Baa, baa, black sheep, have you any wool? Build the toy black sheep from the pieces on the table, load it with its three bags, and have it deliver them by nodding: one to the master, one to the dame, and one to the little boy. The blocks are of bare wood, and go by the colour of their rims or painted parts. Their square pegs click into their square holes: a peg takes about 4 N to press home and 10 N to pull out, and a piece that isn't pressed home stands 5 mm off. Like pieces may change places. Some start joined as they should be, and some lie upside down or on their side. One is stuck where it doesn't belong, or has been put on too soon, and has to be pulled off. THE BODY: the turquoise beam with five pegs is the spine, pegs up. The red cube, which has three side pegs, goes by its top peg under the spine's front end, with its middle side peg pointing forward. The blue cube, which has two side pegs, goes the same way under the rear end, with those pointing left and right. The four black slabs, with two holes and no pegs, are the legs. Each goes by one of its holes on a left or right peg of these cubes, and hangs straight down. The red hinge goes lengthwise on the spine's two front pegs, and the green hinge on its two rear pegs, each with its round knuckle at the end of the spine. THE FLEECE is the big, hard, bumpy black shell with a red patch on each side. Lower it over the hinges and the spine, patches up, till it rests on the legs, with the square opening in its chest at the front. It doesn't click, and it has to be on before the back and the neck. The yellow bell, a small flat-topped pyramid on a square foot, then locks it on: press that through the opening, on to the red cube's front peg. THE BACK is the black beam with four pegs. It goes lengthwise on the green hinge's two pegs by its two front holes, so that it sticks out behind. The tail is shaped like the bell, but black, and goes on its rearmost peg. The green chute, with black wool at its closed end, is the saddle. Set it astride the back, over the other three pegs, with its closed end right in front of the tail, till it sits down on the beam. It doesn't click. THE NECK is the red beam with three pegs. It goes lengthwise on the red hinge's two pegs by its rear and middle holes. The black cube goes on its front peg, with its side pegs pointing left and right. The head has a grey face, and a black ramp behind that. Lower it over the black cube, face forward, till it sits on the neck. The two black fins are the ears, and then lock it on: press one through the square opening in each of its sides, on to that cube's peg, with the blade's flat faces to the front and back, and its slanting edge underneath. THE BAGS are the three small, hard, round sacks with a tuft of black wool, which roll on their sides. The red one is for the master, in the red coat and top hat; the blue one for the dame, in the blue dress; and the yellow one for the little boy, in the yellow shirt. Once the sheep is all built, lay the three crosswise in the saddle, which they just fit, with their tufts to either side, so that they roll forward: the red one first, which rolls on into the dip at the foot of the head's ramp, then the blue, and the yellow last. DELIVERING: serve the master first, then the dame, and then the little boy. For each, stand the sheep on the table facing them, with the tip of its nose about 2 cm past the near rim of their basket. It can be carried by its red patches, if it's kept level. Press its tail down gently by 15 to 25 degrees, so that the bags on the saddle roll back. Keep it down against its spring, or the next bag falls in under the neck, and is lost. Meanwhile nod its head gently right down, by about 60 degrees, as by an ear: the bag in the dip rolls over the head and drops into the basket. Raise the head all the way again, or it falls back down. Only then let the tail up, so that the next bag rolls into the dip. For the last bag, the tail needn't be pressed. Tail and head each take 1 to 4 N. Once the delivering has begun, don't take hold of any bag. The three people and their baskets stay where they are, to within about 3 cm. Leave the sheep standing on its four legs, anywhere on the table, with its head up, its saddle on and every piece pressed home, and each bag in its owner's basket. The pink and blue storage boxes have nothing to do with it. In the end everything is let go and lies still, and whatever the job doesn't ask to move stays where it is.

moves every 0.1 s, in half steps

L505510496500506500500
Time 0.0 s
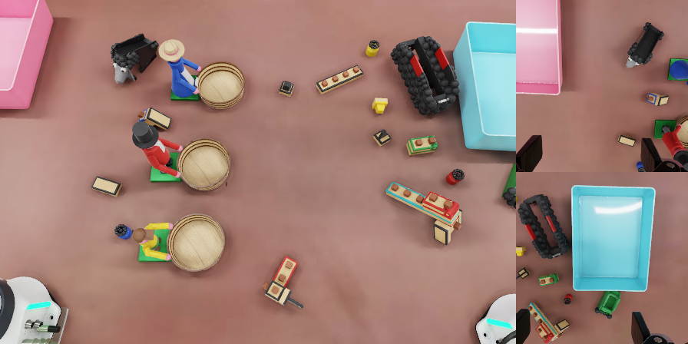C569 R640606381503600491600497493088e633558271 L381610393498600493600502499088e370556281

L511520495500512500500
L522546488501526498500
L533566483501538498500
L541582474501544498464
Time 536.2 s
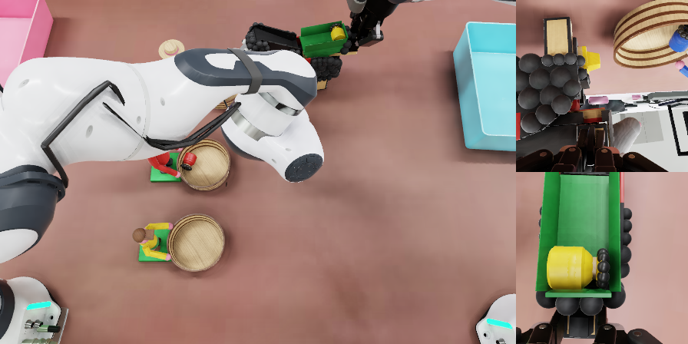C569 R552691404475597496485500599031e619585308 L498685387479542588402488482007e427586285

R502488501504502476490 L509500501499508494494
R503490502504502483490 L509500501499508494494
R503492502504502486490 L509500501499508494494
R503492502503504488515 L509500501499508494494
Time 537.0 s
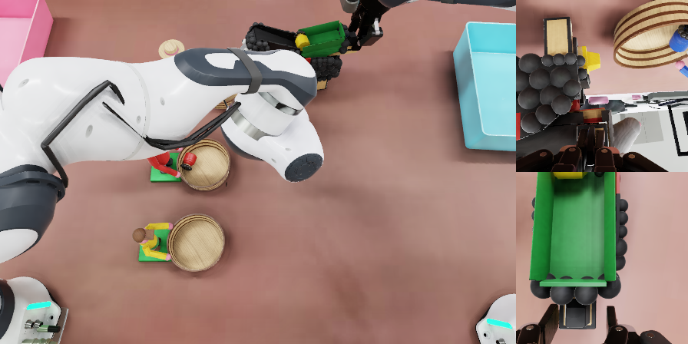C569 R553690406484599499486499599046e615585307 L498685387479542588402488482007e427586285

R493496493 L510500499499508494494
R493498493 L510500499499508494494
R494500494 L510500499499508494494
R496500495 L510500499499508494494
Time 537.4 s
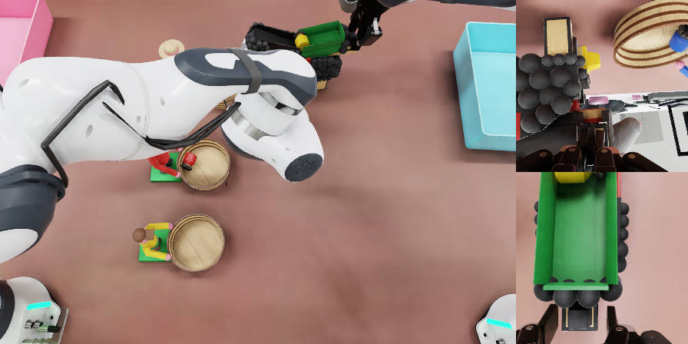C569 R552690405484599498486499599047e615585307 L498685387479542588402488482007e427586285

R498500496 L510500499499508494494
R498500496 L510500499499508494494
R498500496 L510500499499508494494
R498500496 L510500499499508494494
R499492497 L510500499499508494518
R501482496 L510500499499508494518
R506458499 L510500499499508494518
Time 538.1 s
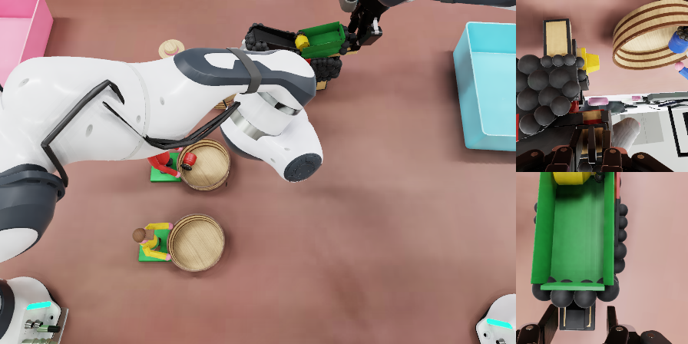C569 R552689405484599498486500599047e615584306 L498686387479543588402487483022e427586285

R510436499 L513496499502508494506
R501414498499502497540 L513488494503508495500
R489402498501502496540 L509484487503504495500
R479402498502502494540 L505480482
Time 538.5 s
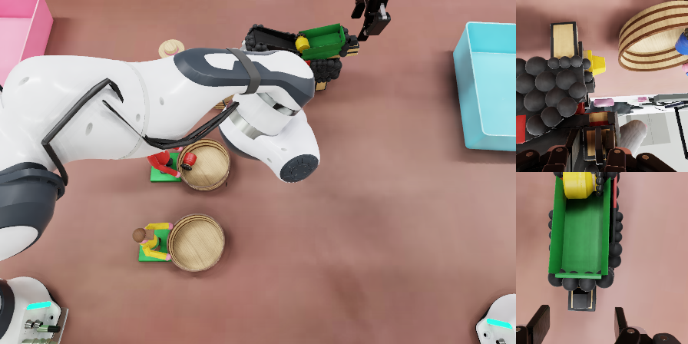C569 R553677404486599498486500599067e615581303 L499687387482543588402488486025e427585285

R453428495503500492528 L507474468
R430454494501500491515 L508470455
R412476495502500489500 L509464443
R430494501501500491500 L505466448
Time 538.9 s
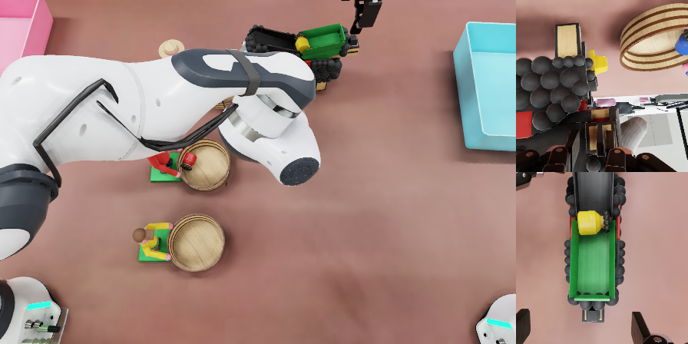C569 R543667400490600498487500599088e611580301 L500685384483544588401489487025e426584284

R427510509503500492500 L503460435502496497500
R426524514503500492500 L499454422499494497500
R416530514503502492500 L496448408498492496500
R430528516502502494500 L493454421498492496500
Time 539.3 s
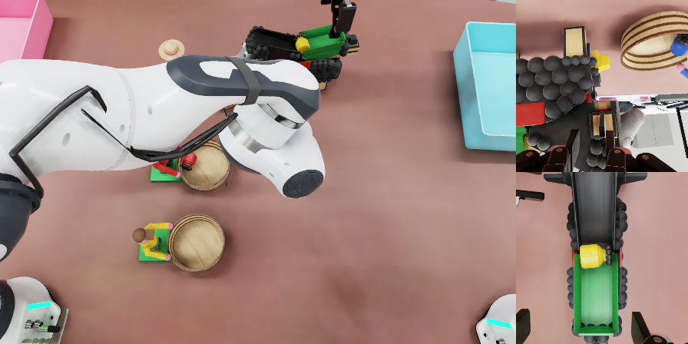C569 R533667398494600499487500599088e605584302 L502681376484544588401490488025e424580281

R437540516503500492500 L460456430495490497500
R443554517503500492500 L429460441492488497500
R443566517503500492500 L403462443489486498500
R456556519502500494500 L416466454492488497500
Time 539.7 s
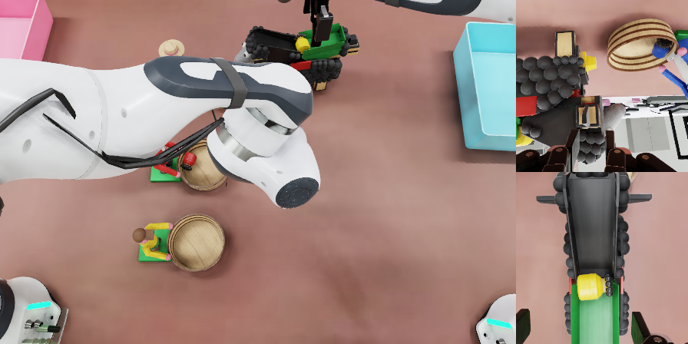C569 R524673396497600499487501599088e600590304 L496677370483547587402490486025e419574277

R465550520502500494500 L412466456491488496500
R475540519 L406470457492488494500
R478536519503502495500 L397472456489488495500
R483530518 L417478462490490493500
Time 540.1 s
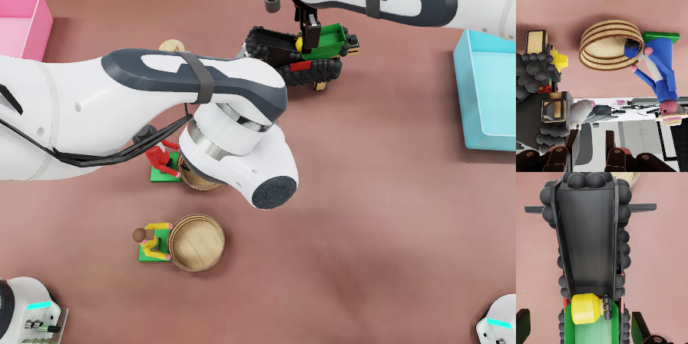C569 R521678396499600499487501599088e596594306 L484673367479549585402489482025e412567275

R488522518 L414476463488490492500
R492516516 L413474461488488492500
R495512518 L402474459488488492500
R496512517 L421478464490490493500
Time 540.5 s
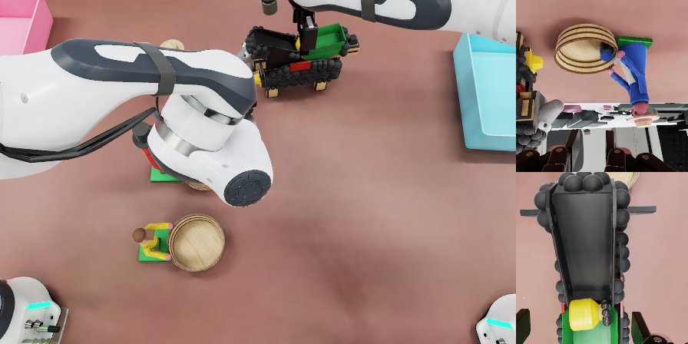C569 R520679397500600499488501599088e595596306 L473671364477553582403490480025e404561272

R496512517 L419476463490490493500
R494512513 L412474463487490494500
R494510508 L403472462487490494500
R497506505 L421474467489492495500
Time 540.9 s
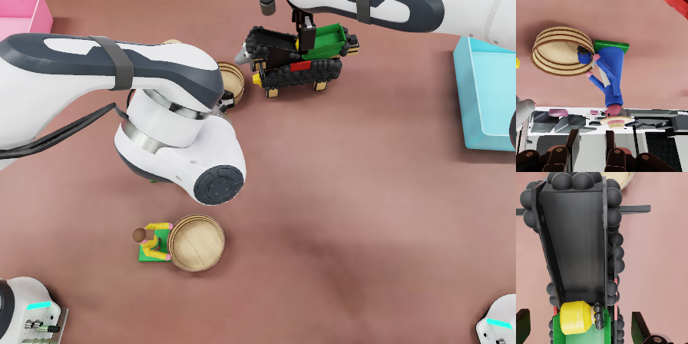C569 R520681398500600500488500599088e594598307 L462669361476556579403491476025e395557268

L417470466489492495500
L413470464488492497500
R501494498 L406470461486492496500
R502496497 L423474468488494497500
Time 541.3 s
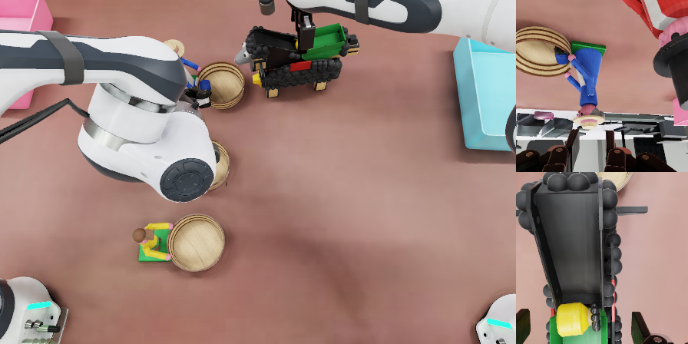C569 R519681399500600500488500599088e594599307 L451667359474559576404492473025e387554264

R502498497 L427472469488494497500
R502498497 L433474470488494497500
R502498497 L438476471489496498500
R502498497 L444478472491496496500
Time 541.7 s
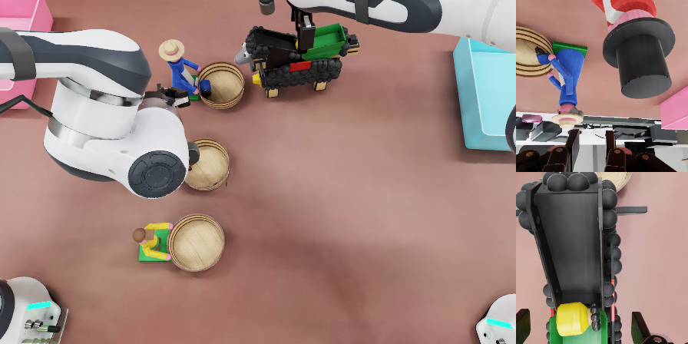C569 R519681399500600500488500599088e594599307 L442664356473562574404492472025e379552260

R502498497 L452480475491496496500
R502498497 L462482477492496497500
R502498497 L468484479492496497500
R502498497 L472486481492496497500
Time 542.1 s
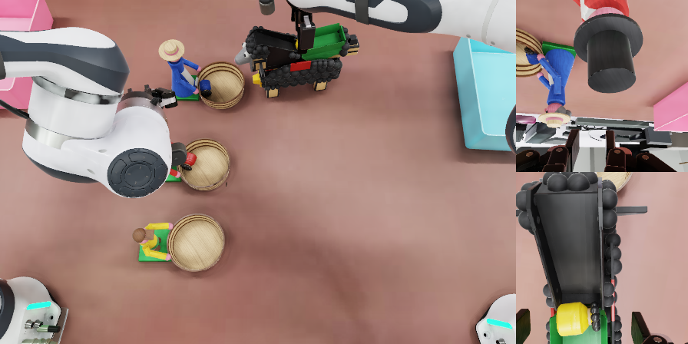C569 R519681399500600500488500599088e594599307 L437663355472563572405492471025e374551257

R502498497 L473486482492498497500
R502498497 L472486484492498497500
R502500497 L472484484492498497500
L477484485494498498500
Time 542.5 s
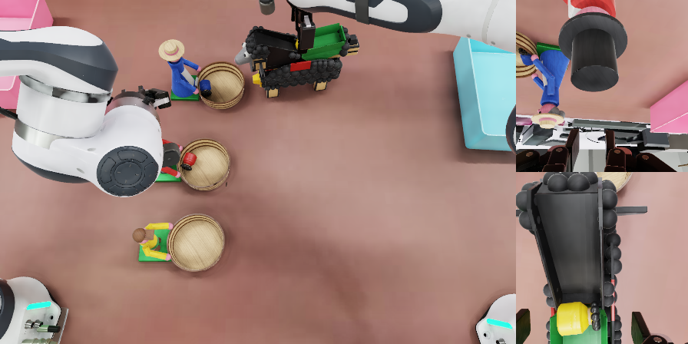C569 R519681399500600500488500599088e594599307 L434663354472564571405492470025e371551256

L484486485494498498500
L488488485494498498500
L492490487494498498500
L493490488494498498500
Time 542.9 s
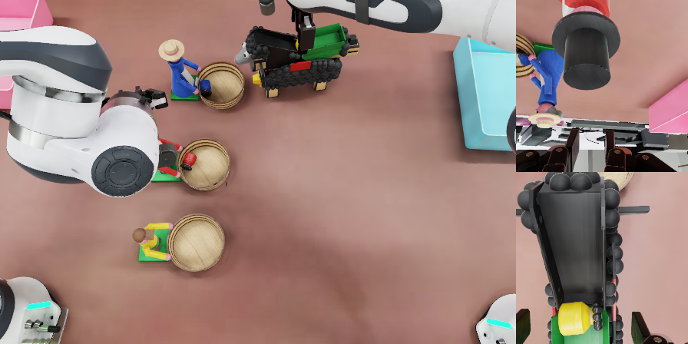C569 R520681399501600500488500599088e594598307 L433662354472565571405491470025e370551255

L493490488
L494488491
L494490494
L496494495
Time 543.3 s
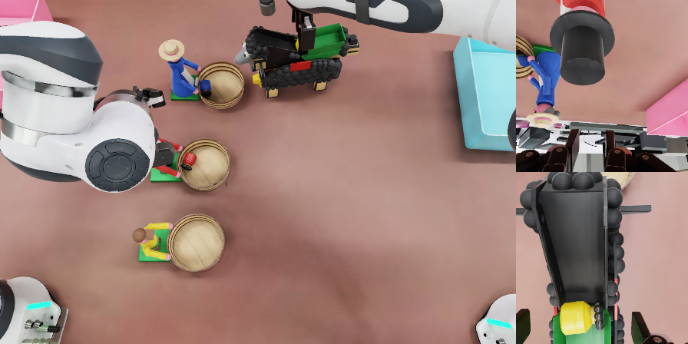C569 R520681398501600500488500599088e594598307 L433661353472566569405492470025e368551254

hold
L502504497
L506504499
L504504501
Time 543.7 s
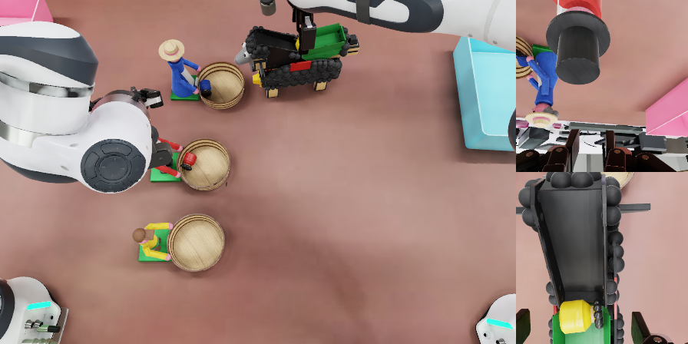C569 R520681398501600500488500599088e594598307 L432661352472566569405492470025e367551253

L506504502
L503504502
L503504502
L503504502
L502502504
L502502504
L502502504
L502502504
L503502502
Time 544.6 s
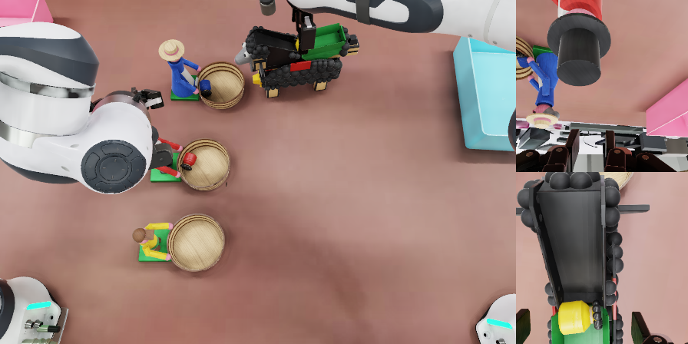C569 R520681399501600500488500599088e594598307 L432661352472567569405491470025e367551253

L503502502
L503500502
L503500502
hold
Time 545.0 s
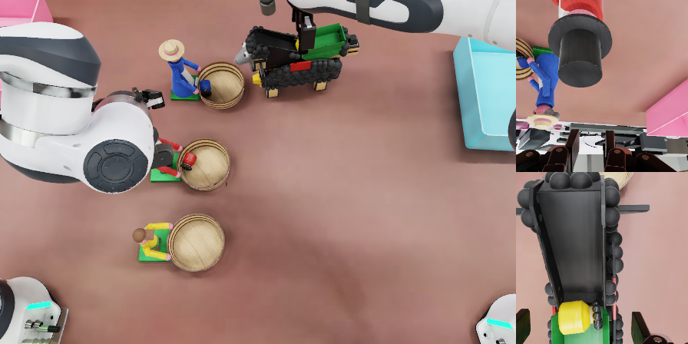C569 R520681399501600500488500599088e594598307 L433661352472567569405491470025e368551253

hold
hold
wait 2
R497522498500496500500
R495538497500492500500
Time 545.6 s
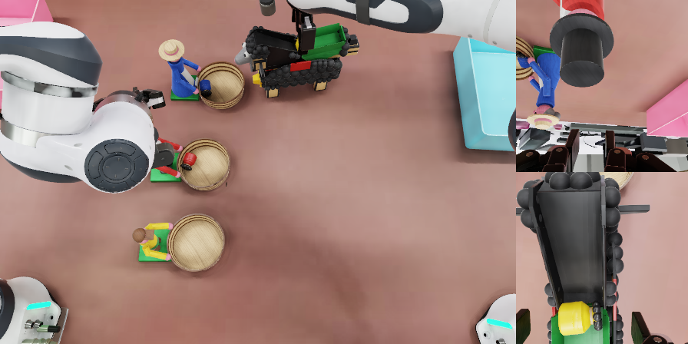C569 R520682398501600500487500599088e594598307 L433661353472567569405491470025e368551254

R495546497500492500500
R498548499500492500500
R498546503
R500540507
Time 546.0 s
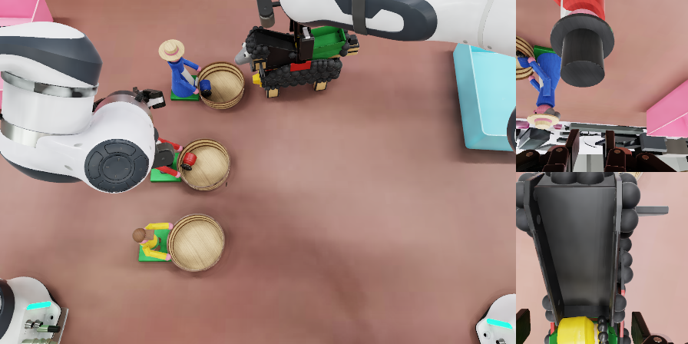C569 R519688397500600500485500599088e594599307 L433661352472567569405492470025e368551254

R502534508
R502530511
R502528511
R502528511
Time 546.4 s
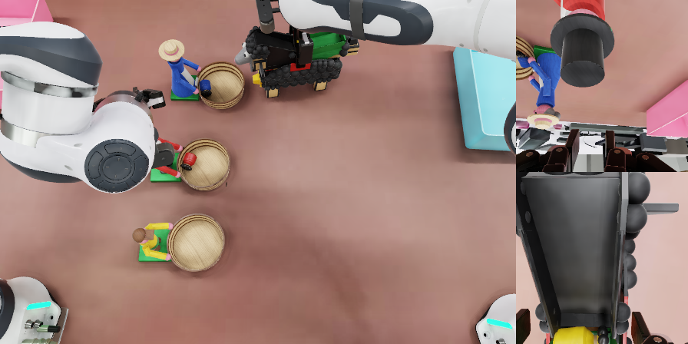C569 R519691397500600500485500599088e594600307 L433661352472567569405492470025e368551254

R502522511
R502520511
R502516511
R502514511
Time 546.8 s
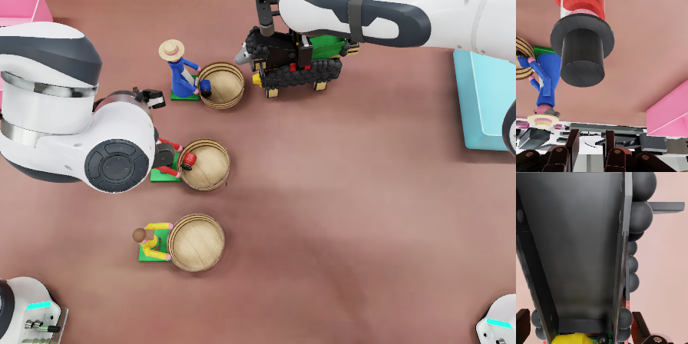C569 R519693397500600499485500599088e594600308 L433661352472567569405492470025e368551254

R502512511
R504510512
R504510512
R504510512
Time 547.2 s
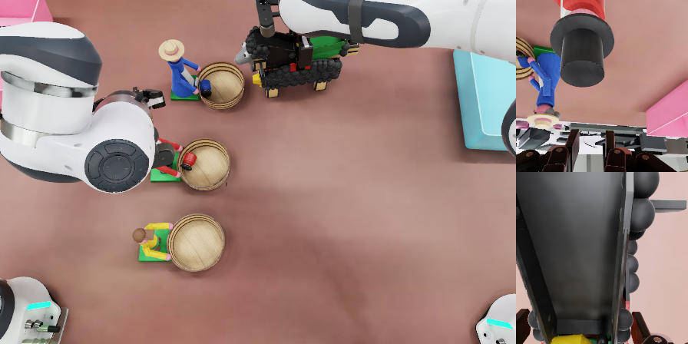C569 R519694397500600500484500599088e594601308 L433661352472567569405492470025e368551254

R501506510
R500504507
R498500506
R497496505
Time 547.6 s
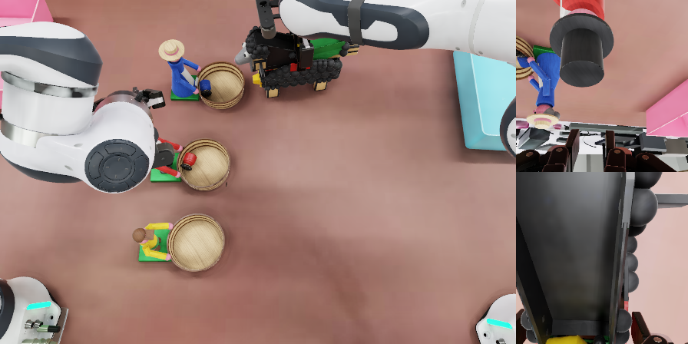C569 R520695398500600500484500599088e594601308 L433661352472567569405491470025e368551254

R497496505
R498498503
hold
hold
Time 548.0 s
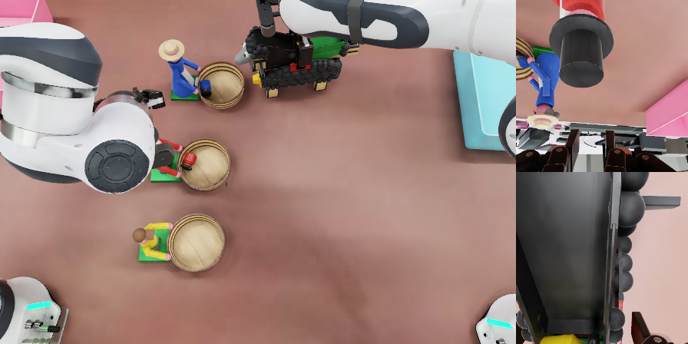C569 R519694399500600501484499599088e593602308 L433661352472567569405491470025e368551254

hold
hold
R501498496498500499460
R501498496498500499460
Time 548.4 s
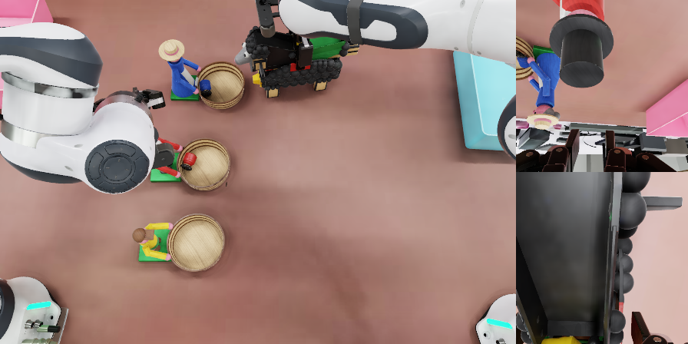C569 R519695398500600500484500599080e593602308 L433661352472567569405491470025e368551254

R501498498500500500460
R500500500500500500460
R500500500500502500460
R500498500500502500460
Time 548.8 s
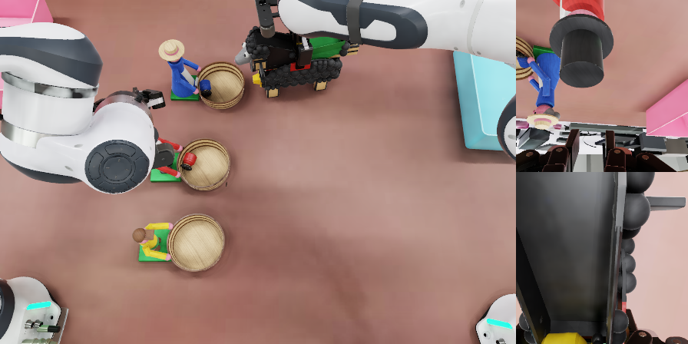C569 R519695398500600500483500599073e593602308 L433661352472567569405491470025e368551254

R500498500
hold
R500500500
hold
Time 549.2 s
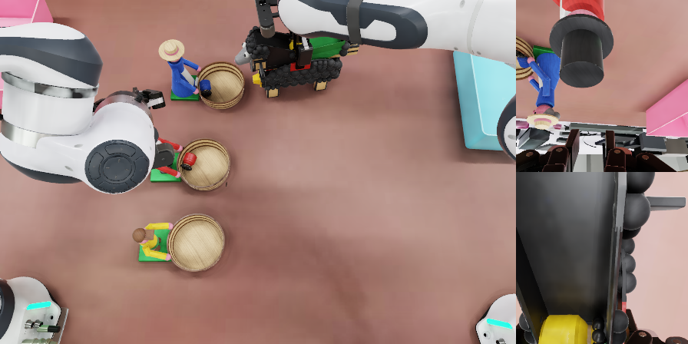C569 R519695398501600500483500599073e593602308 L433661352472567569405491470025e368551254

R500498500
R500498500
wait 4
R500490500
R500480500
R500454500
R500428500
R497400476
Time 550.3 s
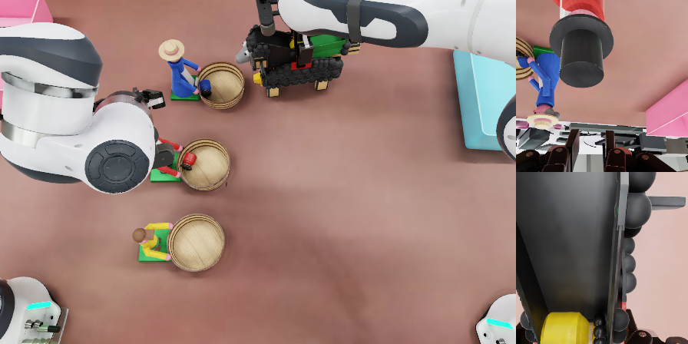C569 R520693398502600500484501599073e593601308 L433661352472566569405491470025e368551254

R492374451501502503490
R486386419
R488404391501502503490
R492432370
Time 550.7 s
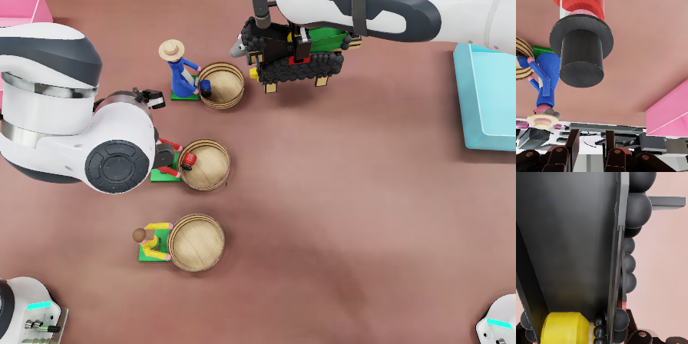C569 R517682392502600501486499599073e594594304 L433661352472566569405491470025e368551254

R500452392
R503464394499502504490
R505468395499504504490
R502468388500504507490
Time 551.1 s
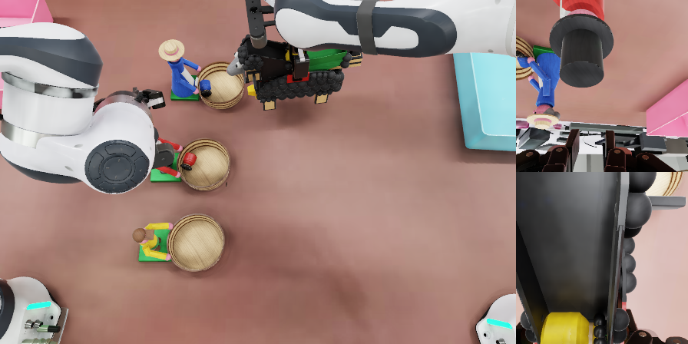C569 R516682379503600500488500599073e596585298 L433661352472566569405491470025e368551254

R501464405500502507490
R500460399501502506490
R500458395501502506490
R500460385503502507490
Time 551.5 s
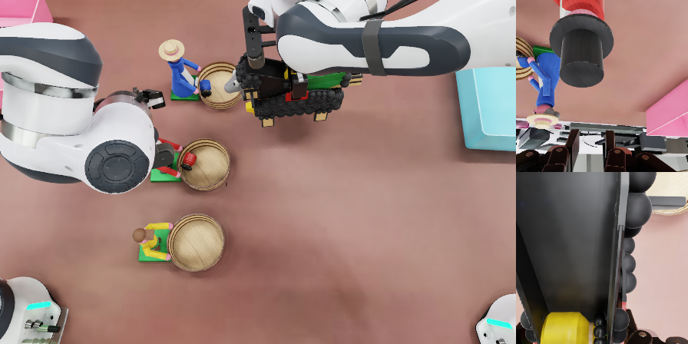C569 R515682368503600499489501599073e598578292 L433661352472566569405491470025e368551254

R499460403503502507490
R501460400503502507490
R504460397501502506490
R502462388503502507490
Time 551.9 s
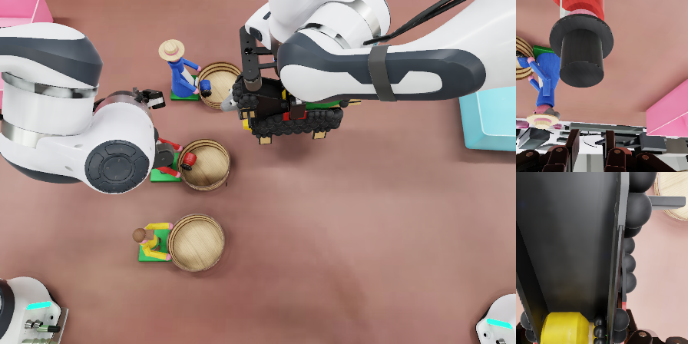C569 R514682356503600499490501600073e599573286 L433661352472566569405491470025e368551254

R503462408503502507490
R502462403504502505490
R504462400504502505490
R501464390503502507490
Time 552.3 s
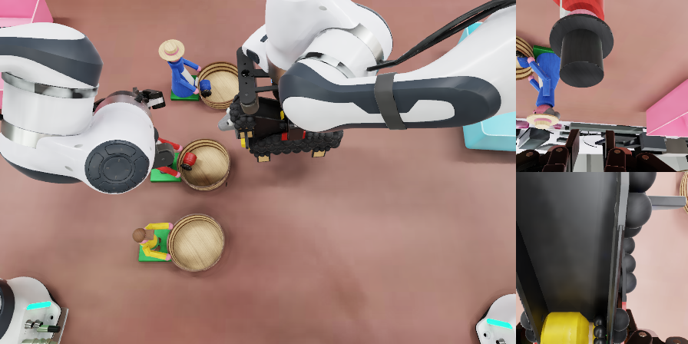C569 R513682344503600499491501600073e601569281 L433661352472566569405491470025e368551254

R503464408503502507490
R505464405503502507490
R505462402504502505490
R503464394504504505490
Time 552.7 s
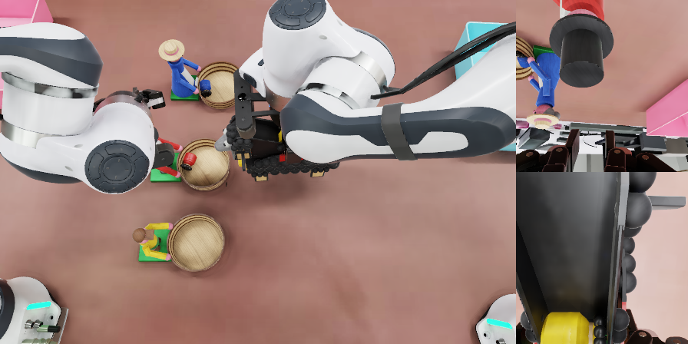C569 R512682332503600499493502600073e602566276 L433661352472566569405491470025e368551254

R504464411504502505490
R503464408503502507490
R504464407504502508490
R505466398504504508490
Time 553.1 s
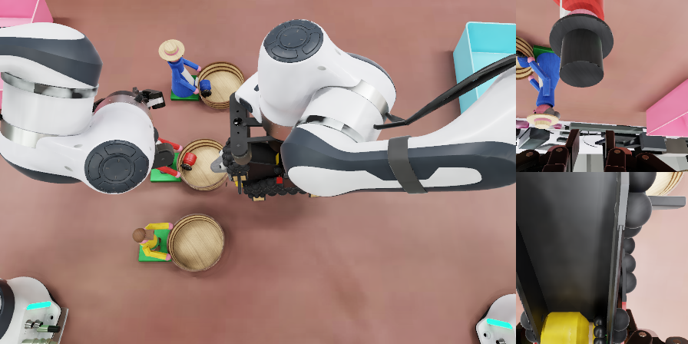C569 R510681320503600498494502600073e603563270 L433661352472566569405491470025e368551254

R508466416506502506490
R509466410506502506490
R509468407506502506490
R505470398506504506490
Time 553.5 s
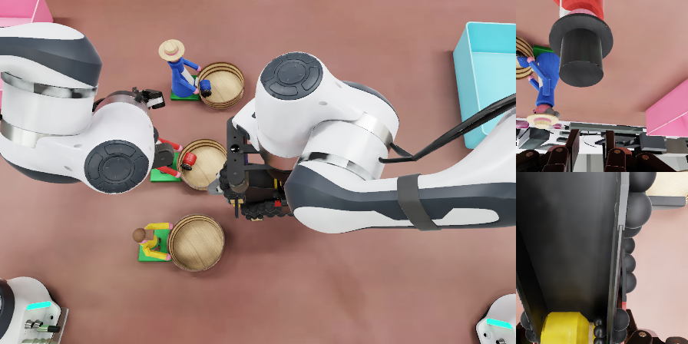C569 R509681308503600499495502600073e604561265 L433661352472566569405492470025e368551254

R506470418504502505490
R507484421504502505490
R508494431504504508490
R507502435504504508490
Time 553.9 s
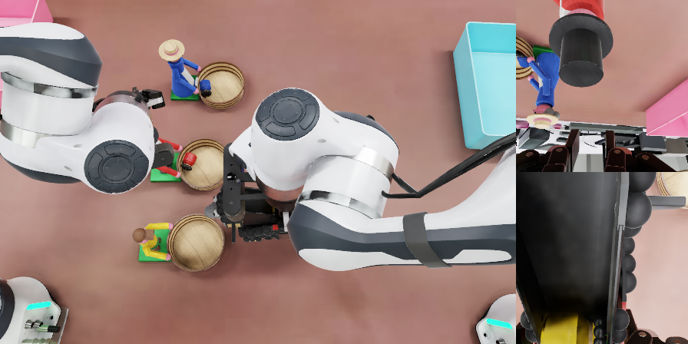C569 R509683297503600499496501600073e604560262 L433661352472566569405492470025e368551254

R508504441504504508490
R510492456504502505490
R509492472504500505490
R507494486506500506490
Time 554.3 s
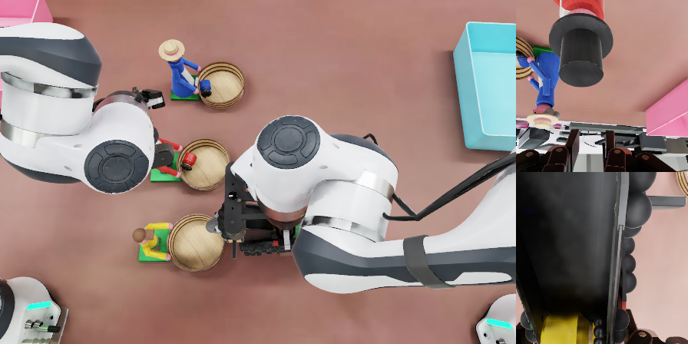C569 R509687291503600498497502600073e604560261 L433661352472566569405492470025e368551254

R504496493504500508490
R504500493506500506490
R503502495504500505490
R502502497504500505490
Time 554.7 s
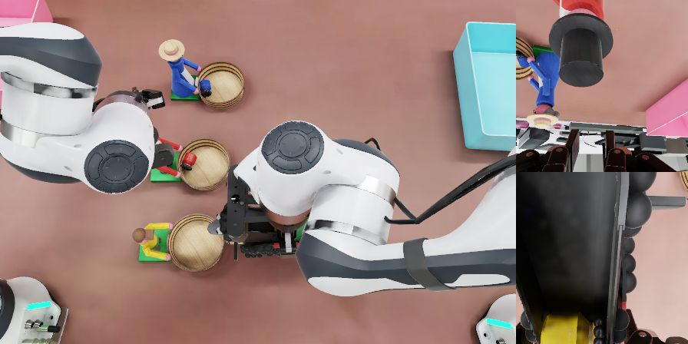C569 R510690291503600498498502600073e604560261 L433661352472566569405492470025e368551254

R501498498504500505490
R500498500506498506490
R502496501507498504490
R502492501507498504490
